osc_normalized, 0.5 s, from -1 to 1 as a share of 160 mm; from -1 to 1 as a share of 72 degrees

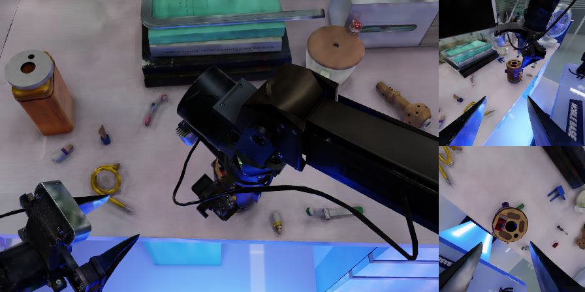R 258 -29 131, 25 4 -97, 69 -70 15, 77. L 184 138 160, 60 -73 -34, -77 -63 0, 61. Camera 6 3 682, 48 1 -88, 0 -100 -1

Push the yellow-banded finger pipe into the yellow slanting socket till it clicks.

[-0.057, -0.026, 0.015, -0.129, -0.028, 0.604, -0.43, 0.000, 0.000, 0.000, 0.000, 0.000, 0.000, -0.37]
